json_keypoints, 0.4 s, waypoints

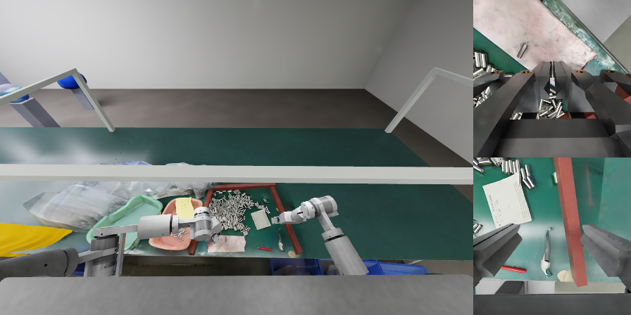R 483 -250 104, 30 0 -96, 1 -100 0, 74. L 418 117 41, 6 -5 -100, -61 79 -8, 5. Base. Camera 103 -1 966, 72 0 -70, 0 -100 -1
{"right": {"points": [447.3, -250.5, 218.2, 482.5, -203.1, 103.6, 483.0, -297.3, 103.6]}, "left": {"points": [411.3, 123.7, 160.4, 410.4, 127.5, 39.7, 425.8, 107.3, 41.7]}, "base": [0.0, 0.0, 0.000]}

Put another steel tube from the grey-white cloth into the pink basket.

{"right": {"points": [447.3, -250.6, 218.3, 482.6, -203.2, 103.7, 483.0, -297.4, 103.6]}, "left": {"points": [453.5, 227.1, 248.9, 482.7, 228.3, 132.0, 498.7, 216.4, 137.7]}}
